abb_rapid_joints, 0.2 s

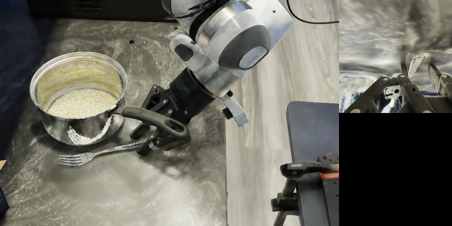R joints 6 34 -34 -140 119 126 -156, 475 -171 15, 67 27 -69, -39 92 -1, 36. Camera 400 428 733, 3 -68 -73, -100 -4 0
MoveAbsJ [5.6,33.6,-34.4,-139.6,118.8,126.2,-156.4], vmax, fine, tool0;
g_MoveTo 35.7;

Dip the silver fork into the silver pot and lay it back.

MoveAbsJ [6.0,33.5,-34.6,-139.5,118.4,126.8,-155.2], vmax, fine, tool0;
g_MoveTo 36.3;
